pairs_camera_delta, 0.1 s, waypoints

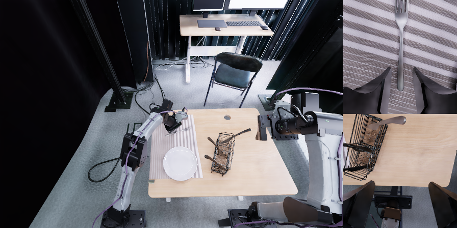R 418 97 636, -1 15 99, 100 -2 1, 87. L 18 103 971, 55 37 75, 33 73 -60, 33. Camera 878, -2 -62 -78

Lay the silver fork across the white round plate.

L: position x=+19 y=+14 z=+26 rotation rx=-0.2 ry=-0.6 rz=-0.2 grip=-4
